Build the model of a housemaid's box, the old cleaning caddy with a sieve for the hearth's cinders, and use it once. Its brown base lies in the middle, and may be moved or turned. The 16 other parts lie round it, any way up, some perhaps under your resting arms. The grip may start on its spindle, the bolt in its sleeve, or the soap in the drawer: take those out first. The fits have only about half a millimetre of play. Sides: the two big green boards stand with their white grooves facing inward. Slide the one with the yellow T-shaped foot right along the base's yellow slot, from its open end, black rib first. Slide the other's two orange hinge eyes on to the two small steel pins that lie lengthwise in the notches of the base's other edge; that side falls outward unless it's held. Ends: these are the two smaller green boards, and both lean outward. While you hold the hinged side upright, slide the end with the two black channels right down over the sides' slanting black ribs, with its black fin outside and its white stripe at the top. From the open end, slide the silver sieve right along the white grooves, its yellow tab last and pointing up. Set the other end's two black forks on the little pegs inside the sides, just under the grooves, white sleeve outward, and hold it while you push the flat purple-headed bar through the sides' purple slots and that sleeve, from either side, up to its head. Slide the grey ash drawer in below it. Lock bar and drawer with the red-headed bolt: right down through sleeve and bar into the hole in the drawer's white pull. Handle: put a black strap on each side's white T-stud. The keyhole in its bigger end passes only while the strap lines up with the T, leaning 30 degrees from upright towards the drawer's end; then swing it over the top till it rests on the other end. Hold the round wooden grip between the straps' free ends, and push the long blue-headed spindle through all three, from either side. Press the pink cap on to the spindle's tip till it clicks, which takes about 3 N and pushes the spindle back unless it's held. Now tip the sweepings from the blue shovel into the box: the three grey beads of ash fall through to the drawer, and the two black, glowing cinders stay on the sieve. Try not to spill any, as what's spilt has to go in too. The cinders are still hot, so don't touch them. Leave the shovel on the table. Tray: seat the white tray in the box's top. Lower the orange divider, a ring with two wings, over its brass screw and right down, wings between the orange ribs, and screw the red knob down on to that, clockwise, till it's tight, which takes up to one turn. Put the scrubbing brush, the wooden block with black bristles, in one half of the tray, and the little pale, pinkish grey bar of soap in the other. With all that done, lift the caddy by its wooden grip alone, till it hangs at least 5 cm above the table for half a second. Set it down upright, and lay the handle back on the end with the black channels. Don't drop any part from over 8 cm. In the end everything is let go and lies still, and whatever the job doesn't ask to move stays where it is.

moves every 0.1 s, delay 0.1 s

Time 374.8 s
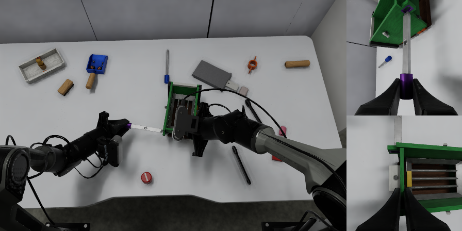C567 R508692320456587524513480597005 L465697328563548560490582444017

R501502499
R501502500
R501502500
R501502499
R500502499
R501502500
R501502500 L500500499
R501502500 L500500498500501499490
R501502499
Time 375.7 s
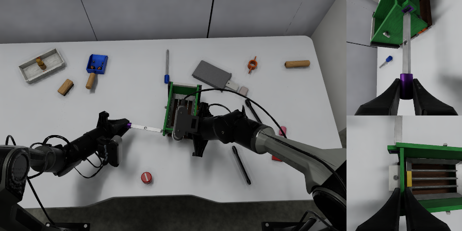C567 R508692320456587524513480597005 L465696328564548561490583445017

R501502499
R501502500
R501502500
R501502500
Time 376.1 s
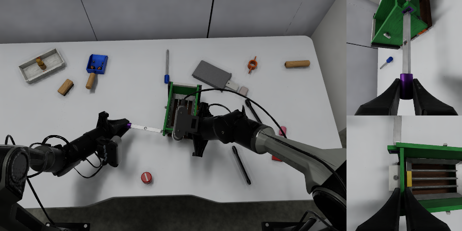C567 R508692320456587524513480597005 L465696328565547560490583445017

R501502499
R501502499
R501502499
R501503500
R501502500
R501502499
R500502499
R500502499
R501502500
R501502500
R501502500
R501502499
R501502499 L502500499
R501502499 L503500498
R501502500 L504500498
R501502500 L504500499500501500490
R500502499 L504500499
R500502499 L504500500
R501502499 L504500500
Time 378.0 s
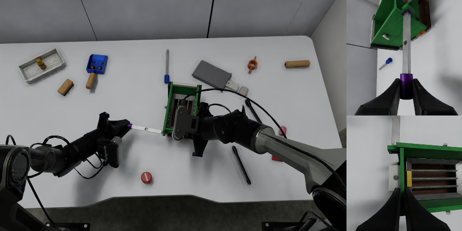C567 R508692320456587524513480597005 L466696327565547559490583445017

R501502500 L504499500501500500490
R501502500 L503499500
R501502500 L503499500
R501502499
